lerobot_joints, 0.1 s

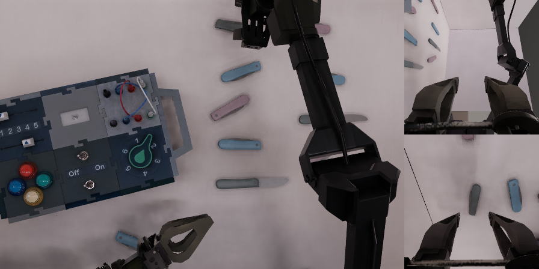R joints 8 61 -51 6 74 103, 600 -179 56, 9 14 -99, -99 10 -7, 59. L joints -59 22 60 1 -83 90, 216 -76 194, 50 -87 0, 0 1 100, 44. Camera 301 -4 844, 8 -11 -99, -4 -99 11
{"right_j1.pos": 7.8, "right_j2.pos": 61.0, "right_j3.pos": -51.2, "right_j4.pos": 5.6, "right_j5.pos": 73.8, "right_j6.pos": 103.0, "right_grip.pos": 86, "left_j1.pos": -59.4, "left_j2.pos": 22.0, "left_j3.pos": 60.4, "left_j4.pos": 0.8, "left_j5.pos": -83.3, "left_j6.pos": 90.4, "left_grip.pos": 63}

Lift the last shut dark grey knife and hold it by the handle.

{"right_j1.pos": 8.2, "right_j2.pos": 61.9, "right_j3.pos": -51.6, "right_j4.pos": 6.0, "right_j5.pos": 72.3, "right_j6.pos": 109.6, "right_grip.pos": 86, "left_j1.pos": -59.4, "left_j2.pos": 22.0, "left_j3.pos": 60.4, "left_j4.pos": 0.8, "left_j5.pos": -83.3, "left_j6.pos": 90.4, "left_grip.pos": 63}
